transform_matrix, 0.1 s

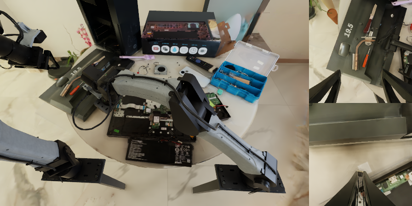R 260 238 29, 19 37 -91, 88 -47 0, 10. L 323 433 209, 49 -4 -87, -8 -100 0, 71. Camera -77 -2 556, 57 5 -82, 5 -100 -3
right matrix: 0.424 0.884 0.194 0.260 0.802 -0.467 0.373 0.238 0.421 -0.003 -0.907 0.029; gripper: 0.010
left matrix: 0.868 -0.079 0.490 0.323 -0.068 -0.997 -0.039 0.433 0.492 0.000 -0.871 0.209; gripper: 0.071

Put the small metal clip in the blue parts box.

right matrix: 0.411 0.885 0.221 0.262 0.767 -0.466 0.441 0.241 0.493 -0.012 -0.870 0.087; gripper: 0.000
left matrix: 0.869 -0.078 0.489 0.323 -0.068 -0.997 -0.038 0.433 0.491 -0.001 -0.871 0.209; gripper: 0.070
